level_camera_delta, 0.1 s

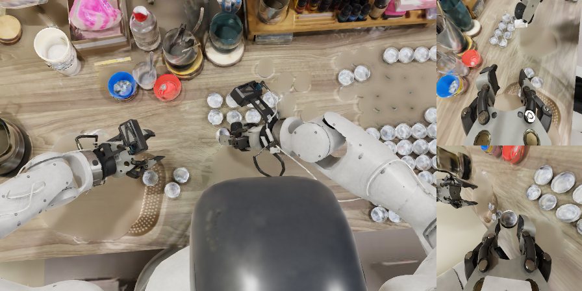R 22 1242 215, -74 66 12, 64 64 42, 37. L -143 1236 189, 76 53 36, 42 2 -91, 42. Camera 1342, 0 99 16, 100 0 0

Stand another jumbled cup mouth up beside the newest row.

R495505500505498491498 L481498501497499507501
